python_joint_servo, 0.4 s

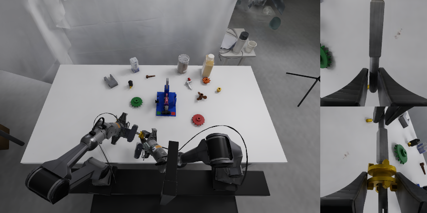R joints 105 113 -49 79 -50 -91, 167 105 87, 75 48 -45, 62 -28 74, 33. L joints -26 58 -26 0 32 89, 204 201 98, 43 -19 -88, -80 37 -47, 10. Camera -173 38 927, 52 -2 -85, -1 -100 2
right.servo_j([1.839, 1.978, -0.862, 1.370, -0.880, -1.581])
right.gripper.move(0.033)
left.servo_j([-0.454, 1.020, -0.451, -0.004, 0.559, 1.545])
left.gripper.move(0.010)

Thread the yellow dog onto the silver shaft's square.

right.servo_j([1.809, 1.947, -0.851, 1.347, -0.805, -1.532])
right.gripper.move(0.023)
left.gripper.move(0.000)
